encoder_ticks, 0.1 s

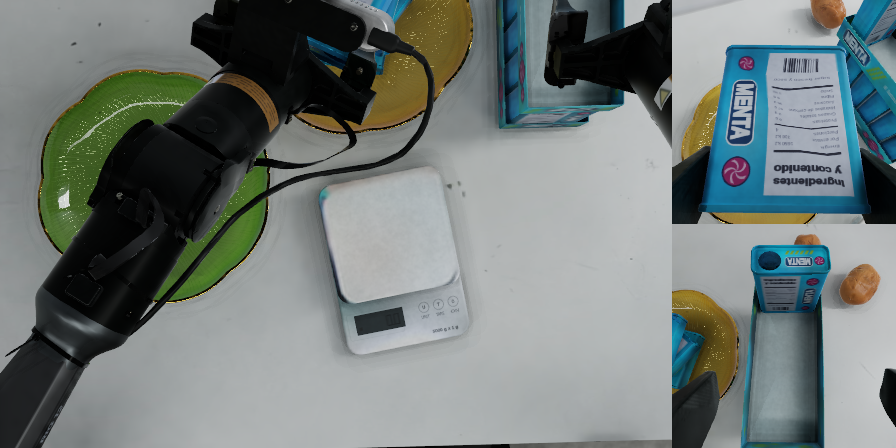R joints 10 93 -83 -9 44 12, 445 -245 251, 64 -1 -77, 2 -100 3, 99. L joints -32 109 -95 -4 34 -5, 450 -9 215, 58 -40 -70, -48 -87 11, 80. Camera 288 -29 805, 0 2 -100, -4 -100 -2
2158,3103,1107,1947,2550,2184,99,1681,3292,966,2008,2431,1988,80

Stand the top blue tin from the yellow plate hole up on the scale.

2158,3103,1107,1947,2550,2184,100,1676,3248,991,1958,2499,1882,70
